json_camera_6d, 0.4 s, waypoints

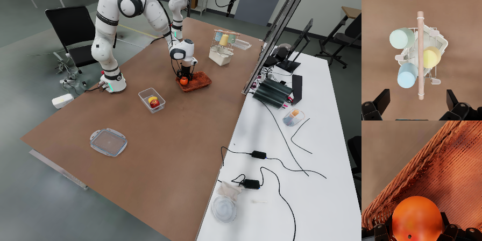R 32 -347 1282, -7 58 81, 95 29 -13, 69. L 418 -932 1271, -7 58 81, -34 75 -57, 88. Camera 868, 7 -59 -81
{"right": {"position": [0.032, -0.347, 1.282], "rotation": [0.316, -0.759, 0.569, 0.946, 0.295, -0.132], "gripper": 0.069}, "left": {"position": [0.418, -0.932, 1.271], "rotation": [0.937, 0.319, -0.145, -0.343, 0.749, -0.567], "gripper": 0.088}}

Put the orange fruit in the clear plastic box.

{"right": {"position": [0.035, -0.400, 1.207], "rotation": [0.309, -0.758, 0.574, 0.948, 0.292, -0.124], "gripper": 0.029}, "left": {"position": [0.418, -0.932, 1.271], "rotation": [0.937, 0.319, -0.146, -0.343, 0.748, -0.568], "gripper": 0.088}}
